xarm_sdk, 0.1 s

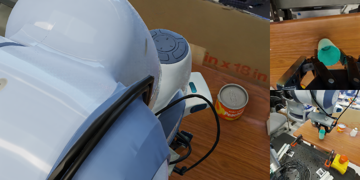R 444 11 64, 0 0 -100, 1 100 0, 50. Camera 107 -126 900, 44 24 -86, 48 -88 0
arm.set_servo_cartesian([443.7, 11.3, 64.3, 180.0, 0.1, 179.6])
arm.set_gripper_position(480)

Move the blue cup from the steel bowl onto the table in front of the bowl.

arm.set_servo_cartesian([450.7, 9.1, 57.2, 180.4, 0.0, 179.9])
arm.set_gripper_position(98)
